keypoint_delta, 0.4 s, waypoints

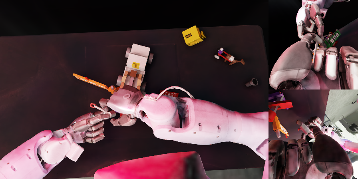R -78 766 77, -38 91 -19, 49 2 -87, 29, tips -52 -69 199, -48 -107 199, -28 -75 101, -8 -76 93, 11 -84 84. L -78 777 72, 89 -42 18, 38 90 21, 31, tips -49 75 196, -47 116 195, -28 79 97, -7 80 91, 12 87 82. Camera 946, 0 98 20, 100 0 0

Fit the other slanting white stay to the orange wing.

R498502499516502477487500527t503493498i502506498 L500499500488474494511530507t500500500i500500500m500500500r500500500
